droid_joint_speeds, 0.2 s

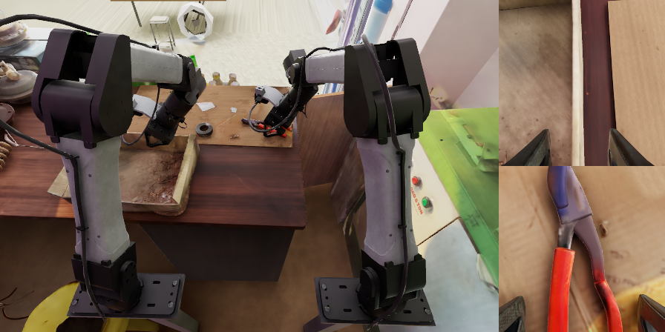R joints 14 132 101 -42 -21 -47, 475 -60 19, 18 42 -89, 90 -43 -2, 74. L joints -11 121 88 -64 -39 -100, 381 275 56, 2 64 -77, 100 -5 -2, 40. Camera -96 -8 543, 62 2 -79, 2 -100 -1

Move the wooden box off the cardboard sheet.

[0.00, -0.01, -0.01, 0.01, 0.00, 0.00, 0.68, 0.01, 0.01, 0.05, -0.05, 0.01, -0.04, 1.00]
